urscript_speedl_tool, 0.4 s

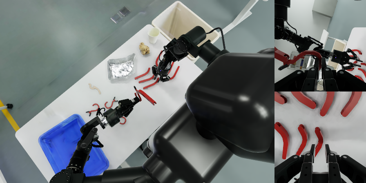R 132 1071 375, -19 96 -21, 74 0 -68, 25. L -4 782 172, 80 11 59, 9 95 -30, 8. Camera 1121, 0 96 26, 100 0 0

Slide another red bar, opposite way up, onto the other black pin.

speedl(in_tool([-0.002, 0.003, 0.003, -0.04, 0.04, -0.20]), a=5) # right
rq_move(178) # right
speedl(in_tool([0.001, -0.003, 0.001, 0.05, 0.03, 0.03]), a=5) # left
rq_move(255) # left
